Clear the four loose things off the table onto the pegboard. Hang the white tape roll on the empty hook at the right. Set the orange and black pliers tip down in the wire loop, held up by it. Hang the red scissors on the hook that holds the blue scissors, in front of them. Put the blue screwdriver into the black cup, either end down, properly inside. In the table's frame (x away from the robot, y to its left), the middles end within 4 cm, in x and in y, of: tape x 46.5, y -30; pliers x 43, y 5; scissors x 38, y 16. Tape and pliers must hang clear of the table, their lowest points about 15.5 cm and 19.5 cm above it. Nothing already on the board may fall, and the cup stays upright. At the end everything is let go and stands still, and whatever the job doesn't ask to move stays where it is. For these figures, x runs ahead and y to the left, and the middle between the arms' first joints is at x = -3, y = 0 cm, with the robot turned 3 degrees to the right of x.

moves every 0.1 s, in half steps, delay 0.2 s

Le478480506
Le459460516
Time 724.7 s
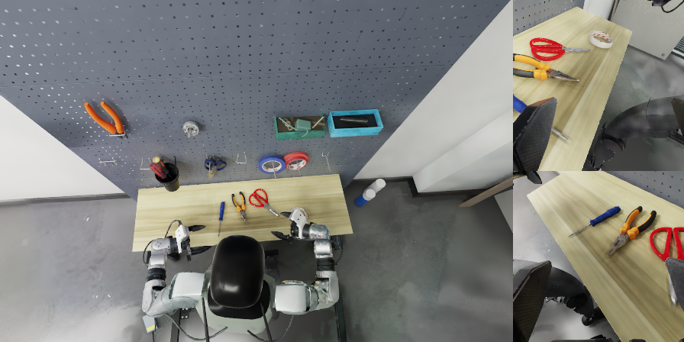C567 R521754301416542534547527584082e557728242 L457758290593527527534470411082e423728236

Le450444527
L504500498e464456526
L504500498499496494500
hold
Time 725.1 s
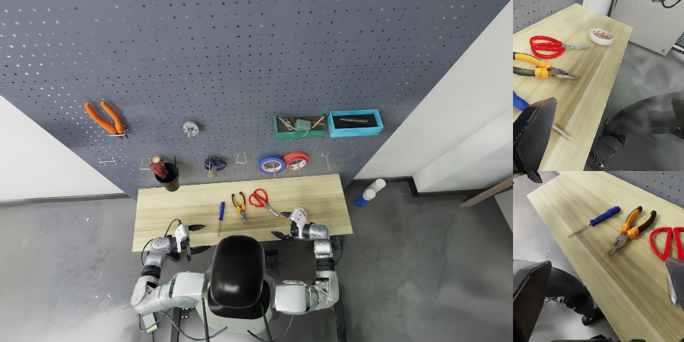C567 R521754301416542534547527584082e557728242 L457758290592529525534470411082e417723239

L496498502
L492498505
L494500503
hold
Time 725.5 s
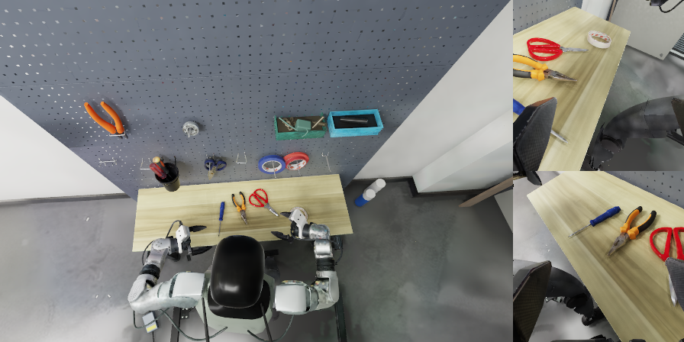C567 R521754301416542534547527584082e557728242 L458758290593527526534469411082e416721240

hold
hold
hold
R506508503497504494460 L513502511494492505500
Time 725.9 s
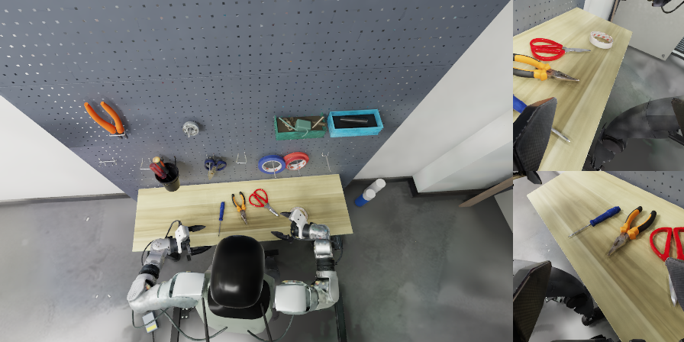C567 R521754301416542534547527584082e557728242 L457758290593527527535469411082e415720240

R513514505495508490460 L526504520489484509500
R519524508488512483463 L543506526479476512500
R523530510486514479482 L547506532475470512500
R527534509486516475493 L547508534471466515500
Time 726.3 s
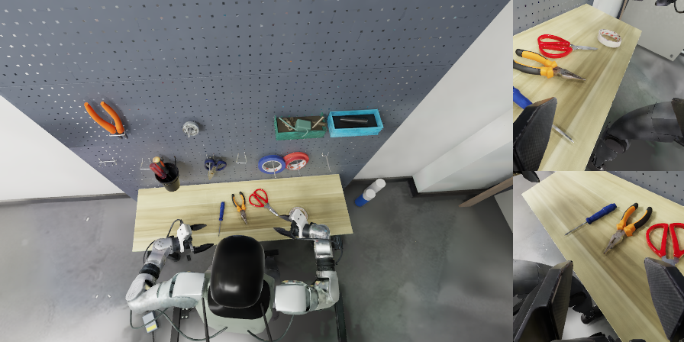C567 R522755302418545536551527582045e557728242 L459759293589531532542468415082e415719241

R529534511485518473500 L545508534471466515500
R529532511485518473500 L545508534471468515500
R529532511485518473500 L543510532471468513500
R529532509483518473500 L541512530469466513500
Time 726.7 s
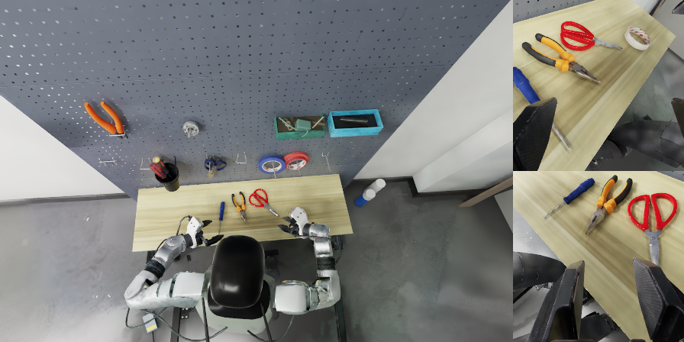C567 R527761303429559539562526574033e557727243 L466761299577545544562461432082e414719242

R529532509483518473500 L539514530469466515500
R529530509483518473500 L537516529469468517500
R531532509485518471500 L537518527471470517500
R529532507485518473500 L535522527472470519500
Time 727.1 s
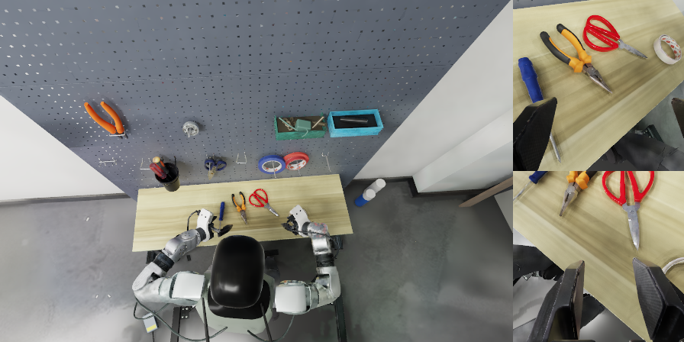C567 R531766305443572539573523564033e558727245 L472763307562560551578457455082e418724249

R527532507483518473500 L533526531472468519500
R529534509483520473500 L529534531472466521500
R529536507483520471500 L529538531474466523500
R529540507483520471500 L527542534476468524500
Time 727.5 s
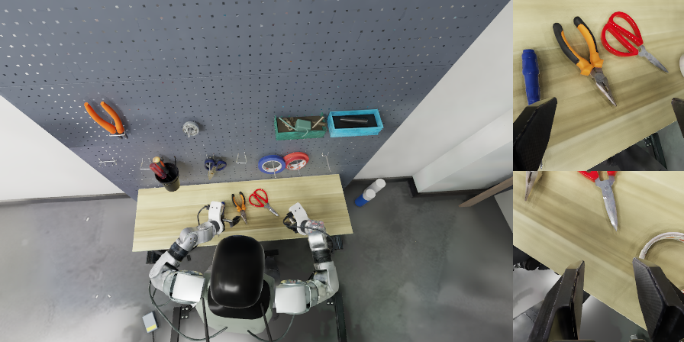C567 R536771307459583538582516554033e556727249 L478766313545573551589461479082e427731258

R529540507483518471500 L528544538478468524500
R525540508484516475500 L522546536482470522500
R521536506488514479500 L517544531486474519500
R515530505490510483500 L511538527490480519500
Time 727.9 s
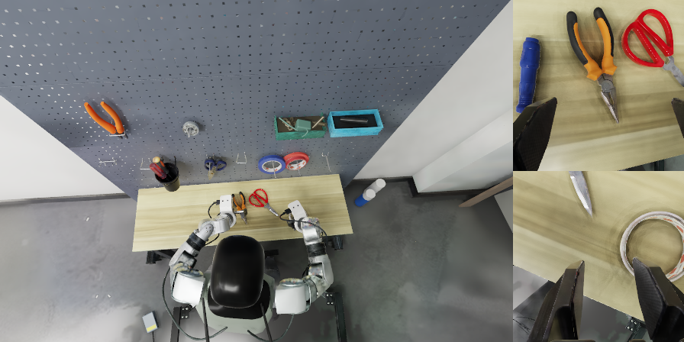C567 R539778309476591533590507544033e553728254 L484773319525585546596471503082e440735266

R513522505493508487500 L510526523493486515500
R511516505495504488500 L510518519497492510500
R507512505497504492500 L510514517501494506500
R505510506499502492500 L512508517502498504500
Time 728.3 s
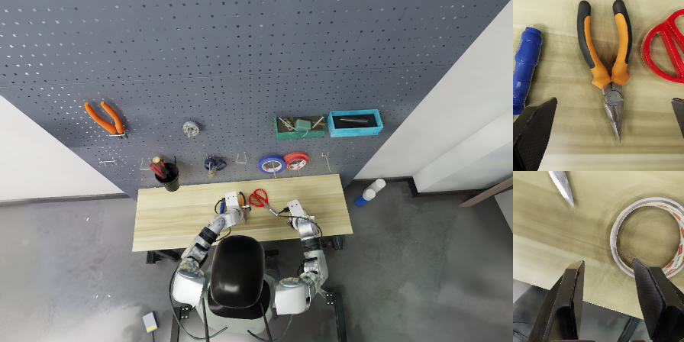C567 R541783309486595529593502538033e550729257 L485781323510591541596481518082e449735271

R503508508499502494500 L514504517502498504500
R503506510499500494500 L516502517502500504500
R501506510 L514504517502500504500
R501508508499500494500 L516504517502500504500
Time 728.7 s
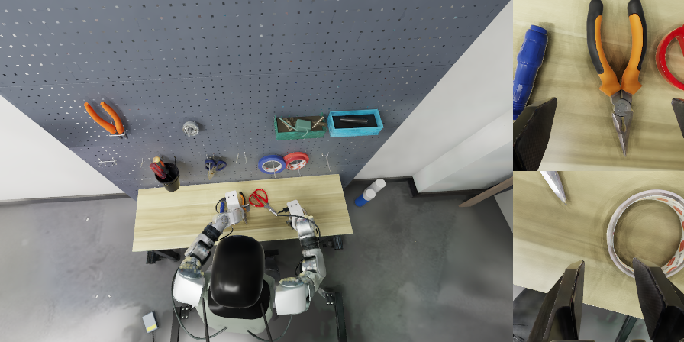C567 R542785309489596527593501536033e549730259 L484784324505592539596485523082e452734273

R501504508 L513498515
R501500508 L513492511
R503496508 L517486510506506499500
R501496506 L515486511506506499500
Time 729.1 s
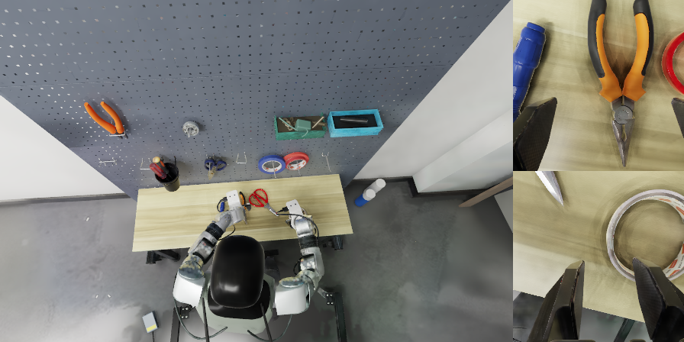C567 R542786310491596526594500535033e547730260 L484787325502593537596487526082e454733274

R501496506 L515486511506506499500
R501498506 L515486511506506499500
R498498504 L513488507504504500500
L508492503
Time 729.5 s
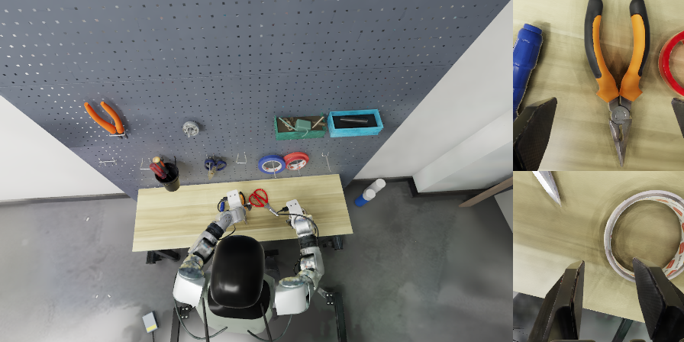C567 R542786310492596526594499535033e547730260 L485786325503593538596487526082e454733274

L506494503
L504496502
hold
hold
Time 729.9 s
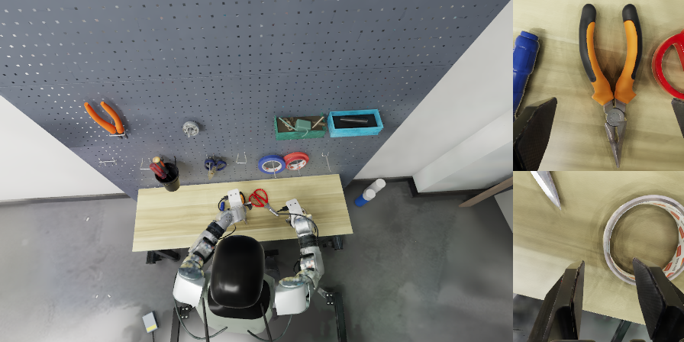C567 R542786311492596527593498535033e547730260 L486785326503592539596487524082e455733275

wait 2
R500516504 L501518510
R499532510 L502534518502502500500
R499542512502500498500 L496546522
R501540514 L492548519
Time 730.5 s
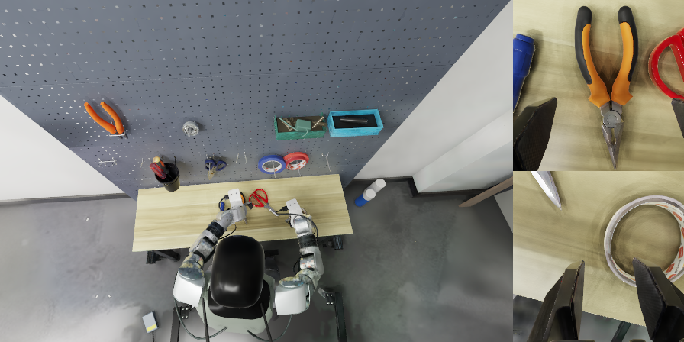C567 R542787311492596526593498535033e547730261 L487786327504592540596486523082e456732276

R503530508502500498467 L491534511
R503520506500500500467 L490520503
R502508502500500500481 L494512501498500500460
R500506500500500500494 L494508503500500500460
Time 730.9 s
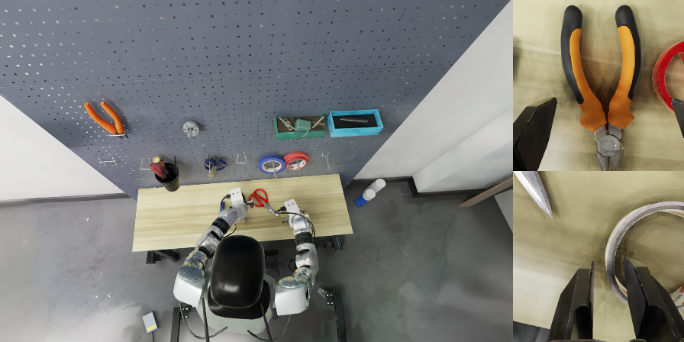C567 R541793313493596527594497535013e544730263 L487792330505592539596485523082e461729279

R498504498500500500495 L494508503500498502463
R498504498500500500495 L498504502502500500482
R500478498504504502495 L496502502500500500488
R500450498507506505495 L500502500502500498488
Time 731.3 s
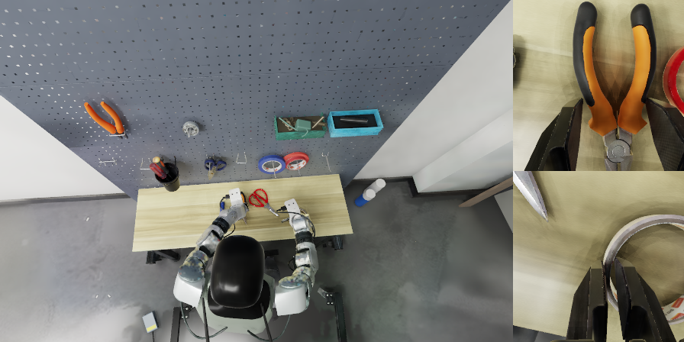C567 R542794313493596527594497535006e544730263 L486793330504592539596486523043e461729279

R508428503515516513495 L502474500506500499488
R517418512524524520495 L500446500510500503490
R526424516530528523495 L505414506526502504490
R534428521532530523495 L515394513538504502490
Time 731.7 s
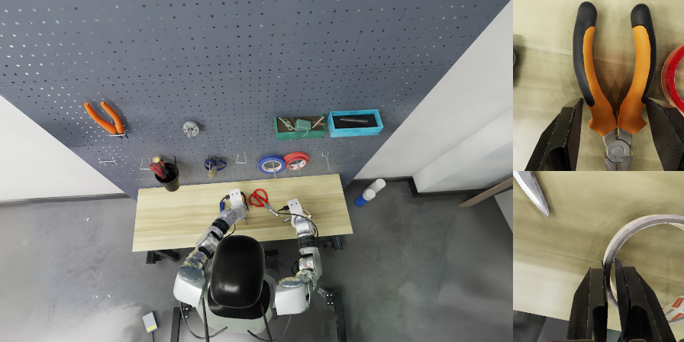C567 R543787312492594533596498530006e546731259 L486792329503592540596487523043e460730278

R538434522534530523495 L517390514547504504490
R542436522532530523495 L516390517549504505490
R542436524534530523495 L513396515549504505490
R540438524534528523495 L509400515549504507490
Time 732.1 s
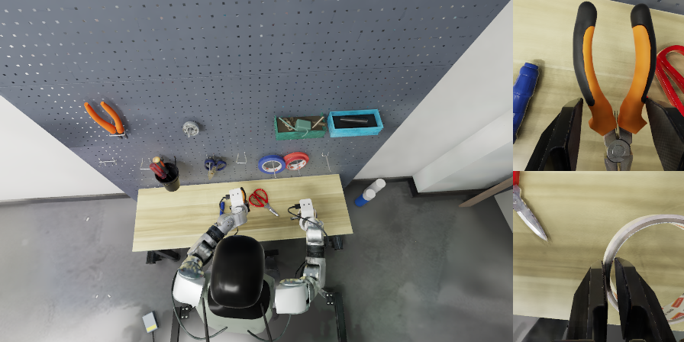C567 R549777314488586550599506512006e549732252 L487777330501582557597486518043e453735272

R538440524534530523495 L507402513549504507490
R538440524532530523495 L505402514549502507490
R537440525532530523495 L505402514547502508490
R538440524532530521495 L503400514547502508490
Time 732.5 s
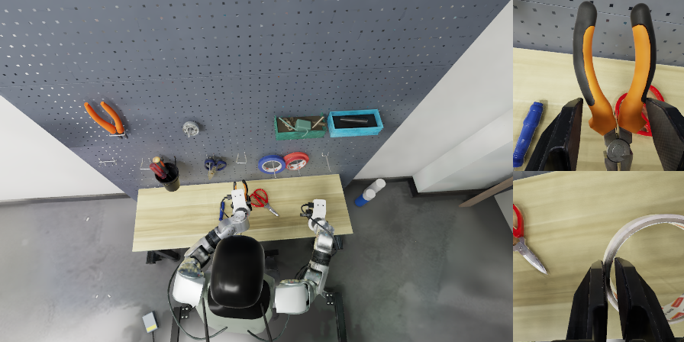C567 R556768318489574566598518496006e549733249 L488761332500563577599487511043e451736270

R535438527532530523495 L504398518547504508490
R533434529532528521495 L504394520549504505490
R531432531532528521495 L502396524549502505490
R529432531532528521495 L500396524549502505490
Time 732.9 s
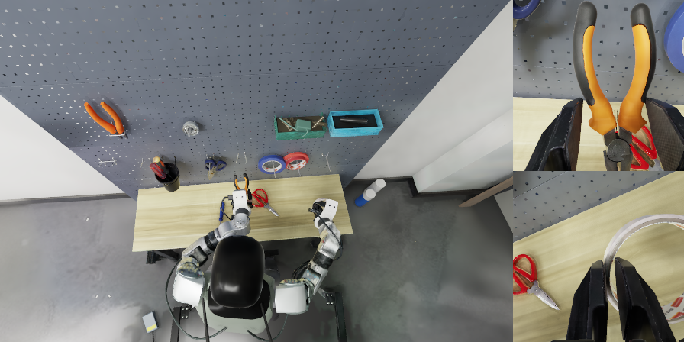C567 R562760322494561579593532482006e546735250 L489745335499541591599490505043e449735272

R523432534532530523495 L497396530549502505490
R522430536532530521495 L497394534549502505490
R518428540532528521495 L496396543549502505490
R516426545532528519495 L495400549549502505490
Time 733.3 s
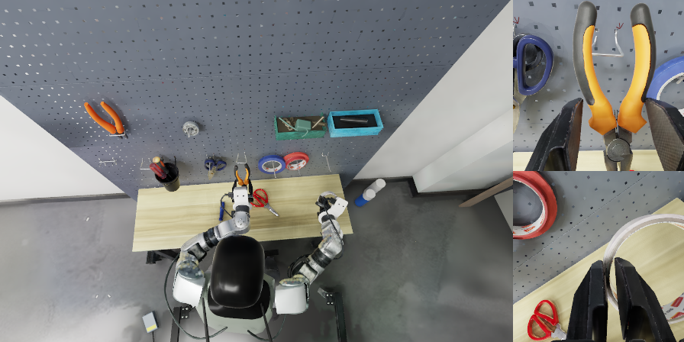C567 R567750328503546588583547472006e542735254 L490729339501515599600494500043e448732275

R511424551532528519495 L489408557547500508490
R505424554530528519495 L488410565547500506490
R501434550526522516495 L484424564541498504490
R496444545521516514495 L480438560534498503490
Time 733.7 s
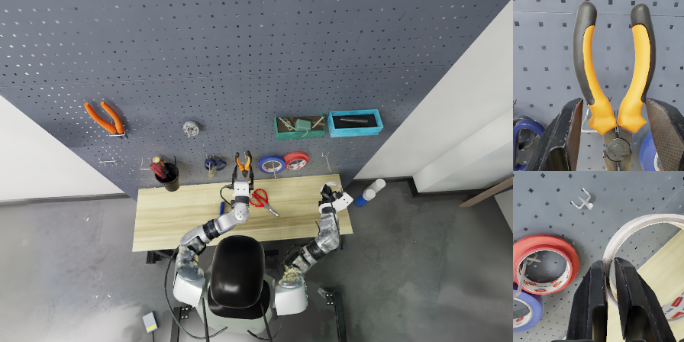C567 R570738336516532593571562467006e536734262 L492714347505488599600499495043e448728281

R497464528515508507495 L484460538520498500490
R494476517508502501495 L486474519512496499490
R491484509506498497495 L489482507506496497490
R489484509506496497495 L490482505506496497490
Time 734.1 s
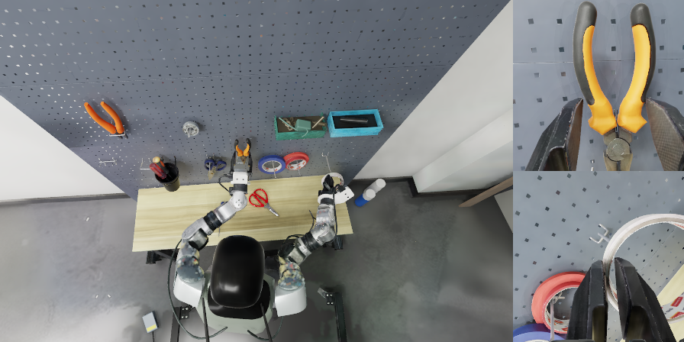C567 R571732341525525594562570465006e532731268 L490707355506474596600503494043e450724284

R489482509506494497495 L490482505506498497490
R489484509504494498495 L490480503506498495490
R489486507504494498495 L492484503
R488490505 L494490503
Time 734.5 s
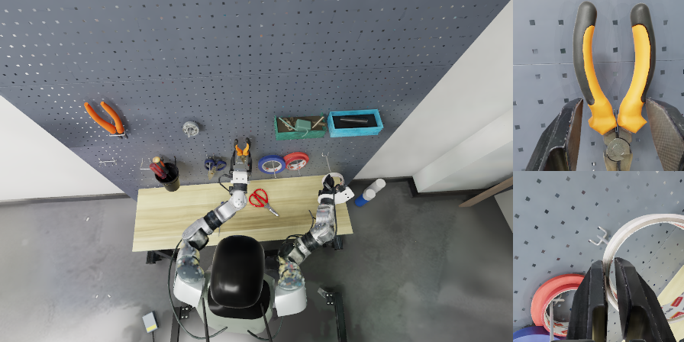C567 R571731342525524594562570465006e531731268 L490706356506473596600502495043e450724284

R494492503 L498494500
R498496500
hold
hold
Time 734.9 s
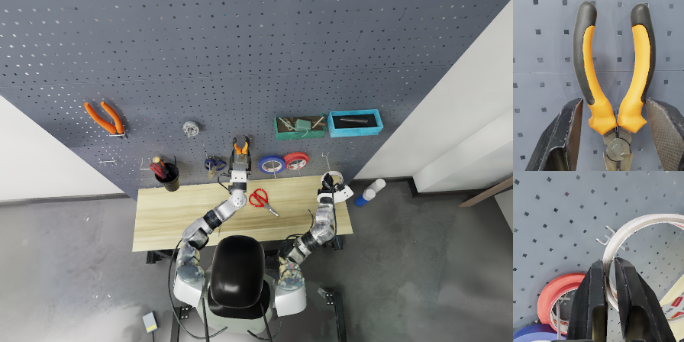C567 R570730342523523595563570467006e532731268 L489704356505471596600501495043e450724285

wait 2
R500504524502504498495 L493508513499496506490
R501508548503506494495 L486518525499494510490
R500522564501506494495 L487538527499494510490
R498534564497504494495 L492552519
R498540558496504496495 L501562506
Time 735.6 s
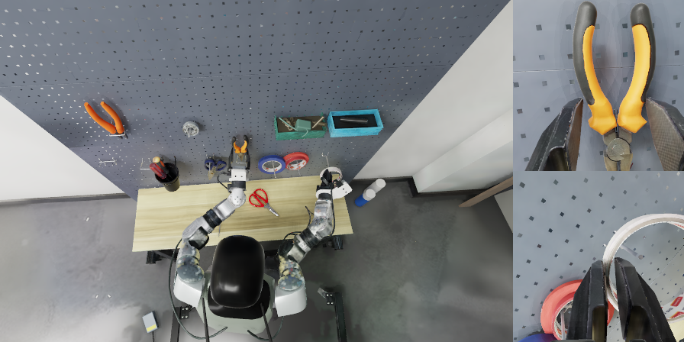C567 R569730348524520595563571469006e532729271 L488706358504472596600504498043e451724285

R495544555 L500572500
R496542541 L502566496
R497536528 L504558496
R497522514 L504548496
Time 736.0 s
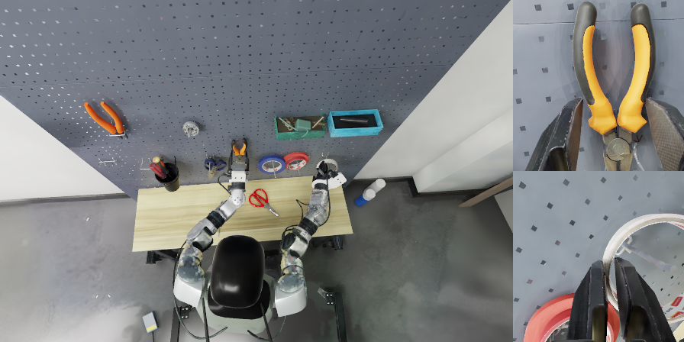C567 R568735358526520595563571468006e533724275 L487716360503472596600505499043e454725283

R501510506 L502548496
R502502498500500498519 L500530496
R501500494500500498519 L500520496
R503496468500500498514 L497510494498500500533
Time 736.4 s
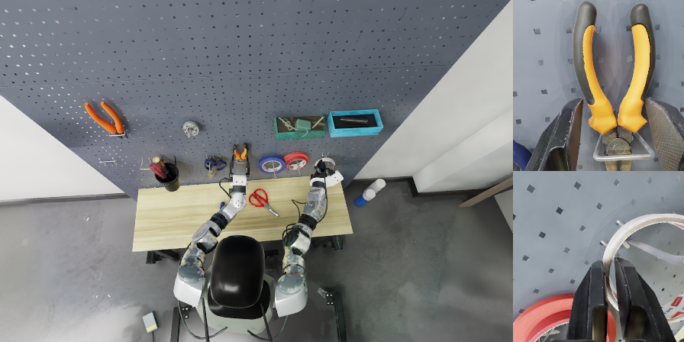C567 R567739360526520594564570468007e535722277 L488723360504471596600505498043e458726282

R505492443 L497510490498500500533
R505484425496496496511 L501518468496500500523
R505474421495492492511 L503528447496500502505
R499480450495492492506 L510524455
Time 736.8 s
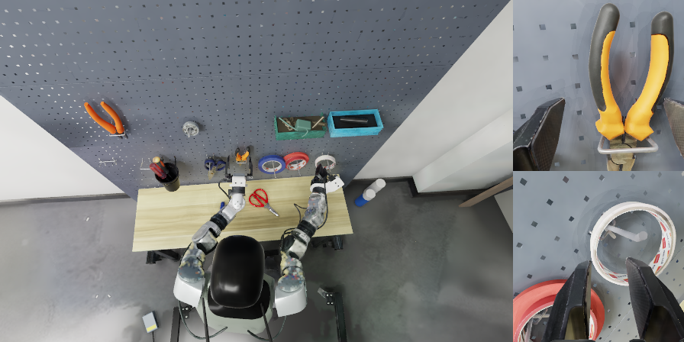C567 R568740354526521594564569467025e533727273 L487723359503470595600505499072e457727281

R486494457491482489500 L509528451484504502468
R478512454482474484500 L502542442468504503468
R469524447478466478500 L496556438456504502480
R460526456478464478500 L501558444454504500500
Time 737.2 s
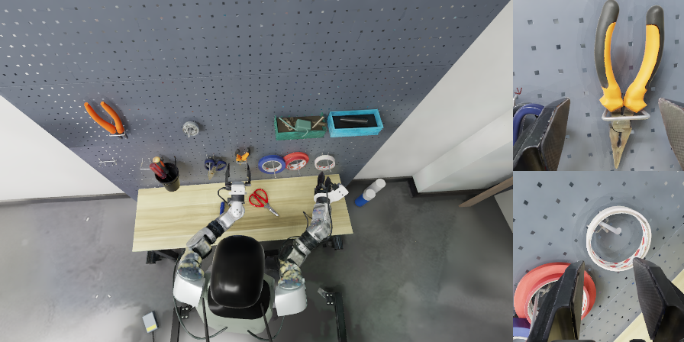C567 R568738343521524595570564468033e532733266 L486727351502474597600506499054e452731277

R454534462478464478500 L496564454452502501500
R454540464476466478500 L490568459450502501500
R455544466476468478500 L486570463450502501500
R459546468476468476500 L481570466450502501500
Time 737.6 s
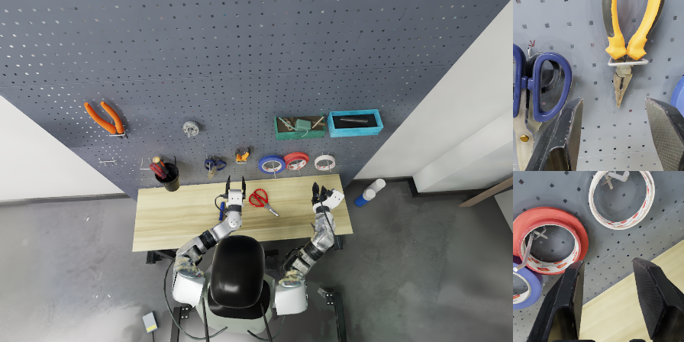C567 R561743335504535594584550478033e537736258 L484735342503498600600505497043e444734271

R459550468475468474500 L479572468450502503500
R461552470473470474500 L477572468450500503500
R459554470473470474500 L479572468450500501500
R461554472475470474500 L477572468450502501500
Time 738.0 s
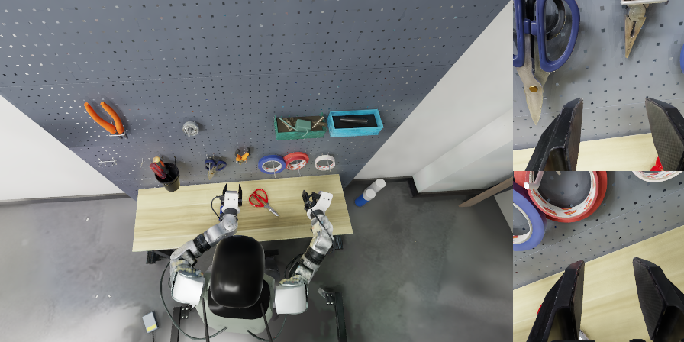C567 R550751330488549586594534494033e541736253 L479746337503527596600505495043e439734268

R463556471475470474500 L475574468448502501500
R463556473475472474500 L475574468448502501500
R465558473473472474500 L477574468448502501500
R467562473473472474500 L473574468448502503500
